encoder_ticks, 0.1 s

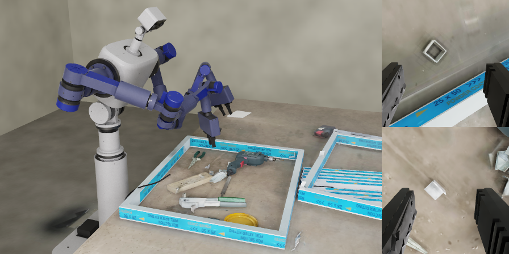R joints 7 109 14 -65 54 93 36, 477 98 128, 15 8 -99, 67 -74 4, 29. L joints 33 113 -83 -126 39 128 -54, 450 432 178, 41 15 -90, 88 -34 34, 40. Base. Camera 1033 -1621 871, -34 88 -34, 93 36 0
2124,3284,2209,1303,2666,3111,2460,29,2423,3329,1108,614,2497,3503,1438,40,0,0,2048

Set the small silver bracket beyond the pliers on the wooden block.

2122,3275,2184,1315,2700,3073,2329,28,2423,3329,1108,614,2497,3503,1438,40,0,0,2048
